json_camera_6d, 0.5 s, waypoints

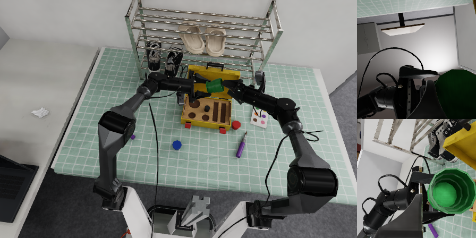R 198 -124 791, -73 -41 55, 45 32 83, 75. L 122 -129 837, 97 8 21, 1 -94 34, 55. Camera 910, 3 -50 -87
{"right": {"position": [0.198, -0.124, 0.791], "rotation": [0.520, -0.853, 0.043, 0.450, 0.317, 0.835], "gripper": 0.075}, "left": {"position": [0.122, -0.129, 0.837], "rotation": [-0.226, 0.330, 0.917, 0.007, -0.940, 0.340], "gripper": 0.055}}

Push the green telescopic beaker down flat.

{"right": {"position": [0.176, -0.136, 0.810], "rotation": [0.526, -0.850, 0.031, 0.452, 0.310, 0.836], "gripper": 0.075}, "left": {"position": [0.125, -0.129, 0.837], "rotation": [-0.213, 0.342, 0.915, 0.002, -0.937, 0.350], "gripper": 0.014}}
